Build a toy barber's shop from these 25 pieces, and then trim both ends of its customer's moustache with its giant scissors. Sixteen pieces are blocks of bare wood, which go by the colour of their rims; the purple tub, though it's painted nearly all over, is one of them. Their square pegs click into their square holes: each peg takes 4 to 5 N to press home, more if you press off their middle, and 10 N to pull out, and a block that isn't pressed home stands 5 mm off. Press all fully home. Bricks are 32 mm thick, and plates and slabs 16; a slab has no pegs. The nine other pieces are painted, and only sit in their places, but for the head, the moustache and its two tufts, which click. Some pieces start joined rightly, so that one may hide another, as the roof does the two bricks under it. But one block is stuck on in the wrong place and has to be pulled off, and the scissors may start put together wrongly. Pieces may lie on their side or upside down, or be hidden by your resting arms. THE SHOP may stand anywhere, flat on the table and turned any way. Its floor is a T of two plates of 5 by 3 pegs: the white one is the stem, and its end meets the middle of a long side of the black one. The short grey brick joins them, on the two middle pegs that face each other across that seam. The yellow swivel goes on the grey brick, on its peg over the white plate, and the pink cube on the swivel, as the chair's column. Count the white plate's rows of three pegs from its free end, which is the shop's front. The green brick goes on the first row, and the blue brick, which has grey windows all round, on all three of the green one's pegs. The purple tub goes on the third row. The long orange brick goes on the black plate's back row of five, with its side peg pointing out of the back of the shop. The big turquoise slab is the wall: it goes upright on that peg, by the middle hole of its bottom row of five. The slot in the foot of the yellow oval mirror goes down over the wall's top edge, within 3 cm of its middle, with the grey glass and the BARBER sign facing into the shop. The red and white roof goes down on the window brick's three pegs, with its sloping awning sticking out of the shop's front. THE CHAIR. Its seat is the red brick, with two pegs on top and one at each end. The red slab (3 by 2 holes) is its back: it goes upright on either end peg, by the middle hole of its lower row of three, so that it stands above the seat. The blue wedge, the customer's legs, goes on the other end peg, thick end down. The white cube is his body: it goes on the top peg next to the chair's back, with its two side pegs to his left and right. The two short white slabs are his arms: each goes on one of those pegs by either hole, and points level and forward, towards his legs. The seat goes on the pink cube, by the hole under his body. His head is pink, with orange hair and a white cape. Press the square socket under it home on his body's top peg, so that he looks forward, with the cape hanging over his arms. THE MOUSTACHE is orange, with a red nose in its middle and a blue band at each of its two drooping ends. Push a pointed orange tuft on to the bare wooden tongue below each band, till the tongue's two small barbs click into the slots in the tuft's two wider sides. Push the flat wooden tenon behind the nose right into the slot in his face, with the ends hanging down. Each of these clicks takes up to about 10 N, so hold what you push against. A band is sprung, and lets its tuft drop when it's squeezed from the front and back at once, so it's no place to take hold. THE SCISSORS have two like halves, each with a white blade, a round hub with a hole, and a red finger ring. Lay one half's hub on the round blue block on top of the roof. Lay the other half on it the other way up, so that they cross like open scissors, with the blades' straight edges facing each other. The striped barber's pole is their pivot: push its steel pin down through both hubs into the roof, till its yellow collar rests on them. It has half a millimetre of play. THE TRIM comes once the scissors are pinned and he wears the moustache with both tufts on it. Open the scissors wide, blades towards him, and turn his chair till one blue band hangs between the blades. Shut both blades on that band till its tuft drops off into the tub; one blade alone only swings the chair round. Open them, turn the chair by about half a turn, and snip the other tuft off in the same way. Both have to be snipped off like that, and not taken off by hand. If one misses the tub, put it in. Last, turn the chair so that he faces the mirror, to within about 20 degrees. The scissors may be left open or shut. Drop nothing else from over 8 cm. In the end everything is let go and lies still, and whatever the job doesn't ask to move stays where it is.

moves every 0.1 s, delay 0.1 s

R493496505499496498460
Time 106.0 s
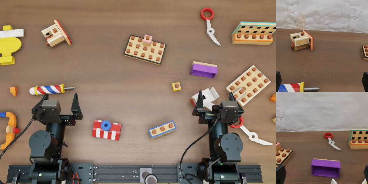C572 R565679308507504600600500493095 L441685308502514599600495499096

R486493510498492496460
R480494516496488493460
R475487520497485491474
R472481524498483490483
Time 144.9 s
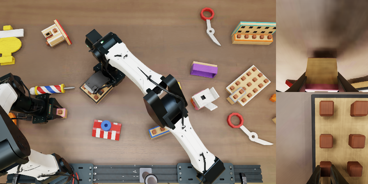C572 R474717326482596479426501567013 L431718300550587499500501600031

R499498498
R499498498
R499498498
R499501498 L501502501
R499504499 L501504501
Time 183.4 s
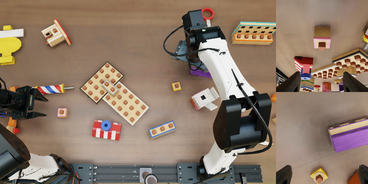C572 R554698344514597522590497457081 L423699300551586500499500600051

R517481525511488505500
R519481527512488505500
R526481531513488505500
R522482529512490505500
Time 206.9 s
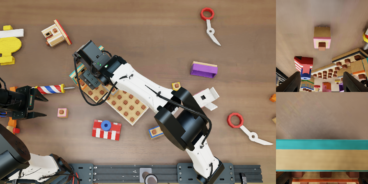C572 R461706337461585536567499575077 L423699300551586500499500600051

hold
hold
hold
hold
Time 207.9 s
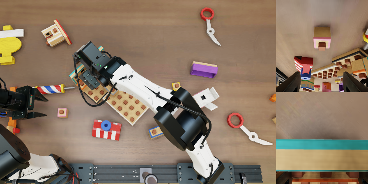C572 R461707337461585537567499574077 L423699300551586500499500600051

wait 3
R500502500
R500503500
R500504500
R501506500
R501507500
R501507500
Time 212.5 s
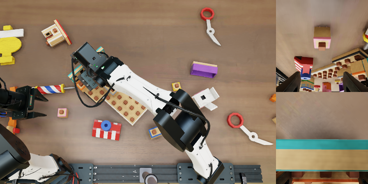C572 R461705335465586537570497571077 L423699300551586500499500600051

R501492502
R501492502
R501492502
R501492502
R501492502
R501492502
R500492501
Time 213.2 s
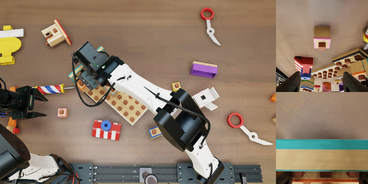C572 R461705336464586537569498572077 L423699300551586500499500600051

R499492500
R499492500
R499492499
R499495500
R499498500
R499501500501499502490
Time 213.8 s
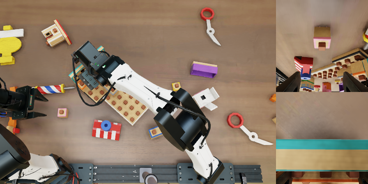C572 R461705336464586537569498572077 L423699300551586500499500600051

R499502501
R499502501501498503490
R498498502501499503490
R498497502
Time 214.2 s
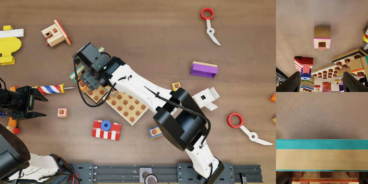C572 R462708336463586536568498573077 L423699300551586500499500600051

R498494501
R497494500
R498495500
R498495500
R498495500
R498495500
R498495500
R498495500
R499495500
R499495500
R499495500
R499495500
R499496500
R498497500501499501490
R498497500
R499497500
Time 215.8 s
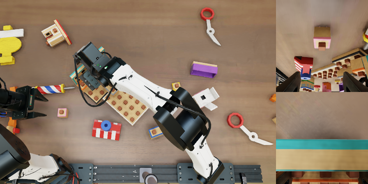C572 R461707336462585536568499573077 L423699300551586500499500600051

R500498500
R500498499
R500498499
R500498499
R500498499
hold
R500498499
R500498499
R500497500
R500497500
R499497500
R500497500
R499497500
R500498500
hold
R500498500
R499499500
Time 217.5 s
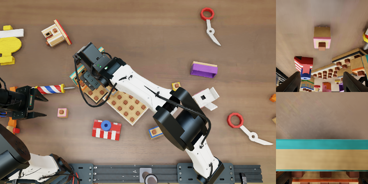C572 R461708336461585536567499574077 L423699300551586500499500600051

R499500500
R499501501
R500503500
R499503500
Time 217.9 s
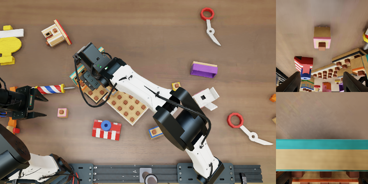C572 R461708336461585537567499574077 L423699300551586500499500600051

R500504500
R499503500
R499503500
R499503500
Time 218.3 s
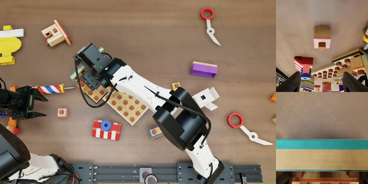C572 R461709337461584537567499574077 L423699300551586500499500600051

R500503500
R500503500
R500503500
R499503500
R500502500
R499502500
R499502500
R499502500
R500502500
R500502500
R500502500
R499502500
R506514494496500496490
R514526487493500492490
R519535483490500489490
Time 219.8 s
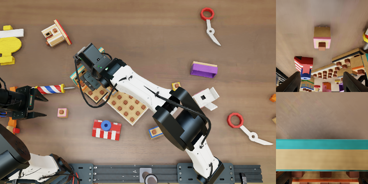C572 R461709336461584537567499574077 L423699300551586500499500600051

R526545476487500485490
R533555470484500482490
R540566464480500478490
R540565465480500478490
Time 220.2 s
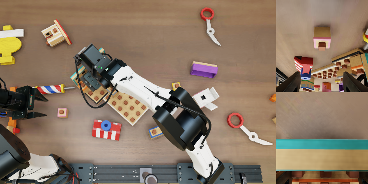C572 R461709336461584537567499574077 L423699300551586500499500600051

R539564465481500478490
R539564465481500479490
R539564465481500478490
R539564466481500478490
R539564465481500478490
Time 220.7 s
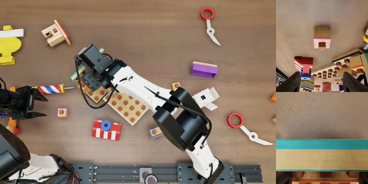C572 R461709336461584537567499574077 L423699300551586500499500600051

R539564466481501478490
R539564466481501478490
R540564466481501478490
R540564467481501478490
R540564467481501478490
R540564466481501478490
R540564466481501478490
R500500500500500500490
hold
R501503498
R502503498
R501502499
R501501500500500500490
R500500500
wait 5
R508513495497500495490
R516525491495500491490
R523537486492500486490
R523538486492500486490
R531548479489499482490
R540560474487499477490
R540559474487499477490
R539559474487499477490
R539558475487499477490
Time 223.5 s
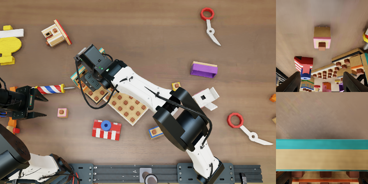C572 R461709336460584537567499574077 L423699300551586500499500600051

R539558475487499478490
R539558476487500477490
R539558475487499477490
R539558475487499477490
R539558476487500477490
R539558476487499477490
R539558476487499477490
R539558476487499477490
R539558475487499477490
R539558475487499477490
R500500500500500500490
hold
R502503499
R502503499
R501502499
R500501499500500500490
R500500500
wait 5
R500500500500500500514 L500500500500500500460
R500500500500500500512 L500500500500500500460
R500500500500500500510 L500500500500500500467
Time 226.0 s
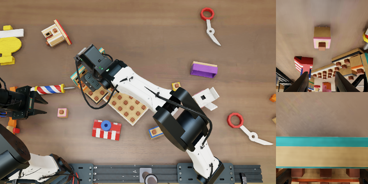C572 R461709336460584537567498574083 L423699300551586500499500600022

L500500500500500500488
R509491492498501499500 L504498503501505502500
R517482484497501498500 L508496506502511503500
R528473482498504498500 L510493508503514505500
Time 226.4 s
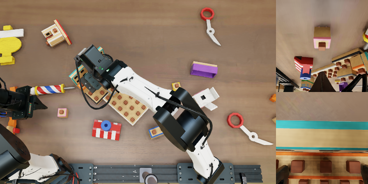C572 R461709336460584537566498575088 L423699300551586500499500600000

R534465485499506498500 L509491509505516506500
R533469489500508499500 L506491507504514506500
R538476494501511500500 L506490506505515507500
R543482496501513502500 L507488507505517507500
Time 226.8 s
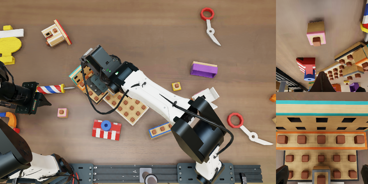C572 R469700331461584539568497574088 L426698303548588496513497599000

R540485497501513502500 L506488507505516507500
R538484497501513503500 L505488507505515507500
R537486495501513502500 L505490506505514507500
R542491491499513501500 L506489506505515507500
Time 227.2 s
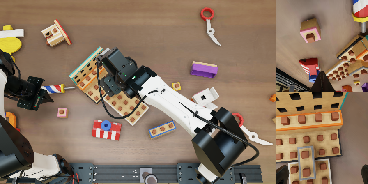C572 R483695328466583544576496565088 L429695306541591492530494595000

R534493494499511500500 L504490505505512506500
R535494493498512500500 L503489506505512506500
R538495491498512499500 L504489506506513506500
R546496487497513498500 L506488508506515507500
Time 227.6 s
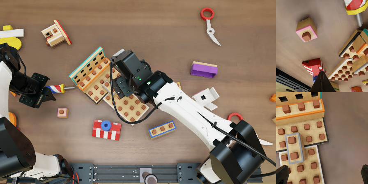C572 R494693326470583548581496558088 L431694307536593491541493591000

R536496490497511498500 L504490506506512506500
R536494491498512499500 L503489506506513506500
R539496490498512499500 L503489507506514507500
R546497487497514499500 L506487509507516507500
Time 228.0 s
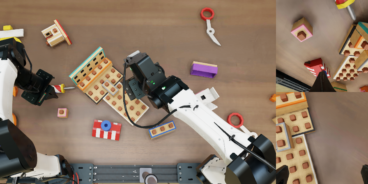C572 R505690324475583551587496550088 L434692309531594490552492585000

R548492488498514500500 L507489510506517507500
R547491488498514500500 L506491510505517507500
R544493488498513500500 L505492510505516507500
R544494487497513500500 L505493510505517508500
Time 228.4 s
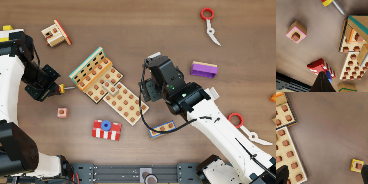C572 R517687321480582554592496540088 L437689311526596490564491576000

R545495485497512501500 L505493510505518508500
R541496486496511501500 L505493510505516507500
R540495485496510501500 L504492512505516507500
R538495485496510501500 L504492512505516507500
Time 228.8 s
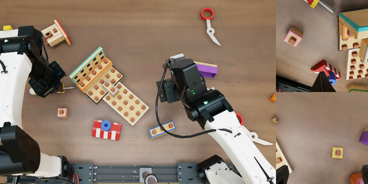C572 R532683319487580558596497527088 L440687313519598491576491564000

R539497485496509501500 L505493512505517508500
R540496484497509500500 L506494512505518508500
R540496485497509500500 L507496513504520509500
R530498486497507500500 L505497513504517507500
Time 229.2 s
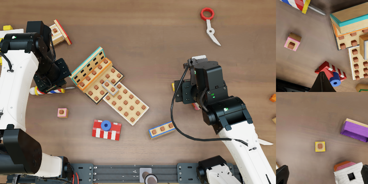C572 R545679317493579560599498514088 L442685315512599493586493551000

R527499486496506501500 L506500521506518508500
R527500486496505501500 L507502528508520509500
R526500487496505502500 L510505530508523510500
R523500488496505502500 L511507529506525511500
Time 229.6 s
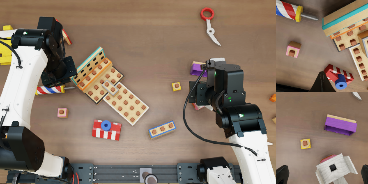C572 R556677314499579562600497504088 L445684318505600495594497535000

R510501491496501502500 L510509525504525511500
R502502493496499502500 L510509524503525511500
R497501495497498502500 L509510523503525511500
R497500496498499502500 L510509523503525511500
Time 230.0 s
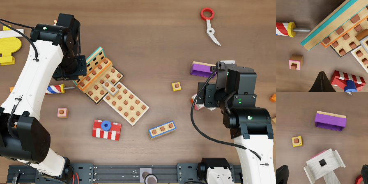C572 R563677312502580560600497500088 L451688323494600496599506508000

R497500497 L510509523503525511500
R498500497 L511509524502525511500
R498500497 L510508523502525512500
R498500497 L509508521501525512500
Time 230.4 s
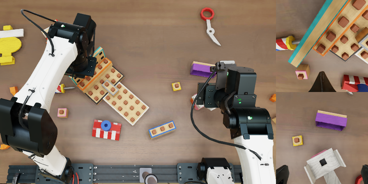C572 R563677312502580560600497500088 L455691327484599497598515484000

R498500497 L508507519501525512500
R498500497 L508506519501525511500
R498500498 L508506519501525511500
R498499499 L509506519500525511500
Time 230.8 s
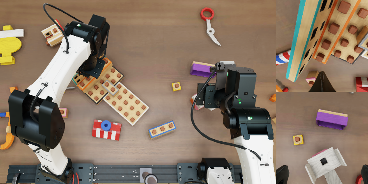C572 R562677311501580559600498500088 L458694329474597499589523461000

R499498500 L508506518500524511500
R500498501 L508506518500522510500
R500497501 L506509517501519509500
R500497501 L506511517502515507500
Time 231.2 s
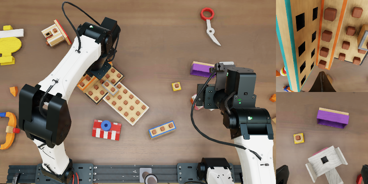C572 R562677311501581559600499501088 L460696331466594503576529441000

R500497501 L505512516503511505500
R500497501 L504513513503508504500
R500497501 L502514509502505503500
R500497502 L502515507502503502500
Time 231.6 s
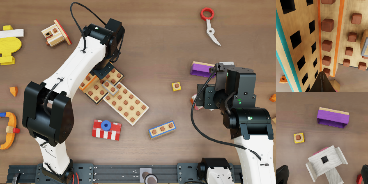C572 R562678311501581558600499501088 L461698334464593507569532435000

R500497502 L502515506502502502500
R500498502 L502515506502502502500
L502513507502502502500
L502510507502502502500
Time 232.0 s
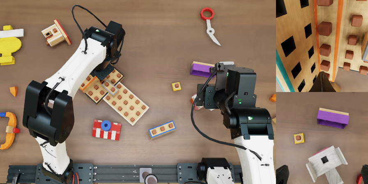C572 R562677311501581559600499501088 L461701334463593507568532434000

L502508506502502502500
L502507505
L501506504
L501506504
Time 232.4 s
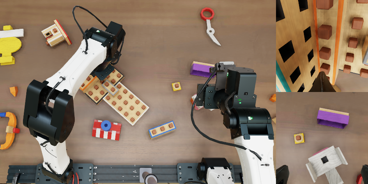C572 R562677311501581559600499501088 L461702334463593508568532434000

L501506504
L502505504
L502505505
L502505505
L501505505
L502505505
L502505505
L502505505
L501502507500500499500
L500499509499499495500
L500500510498499494500
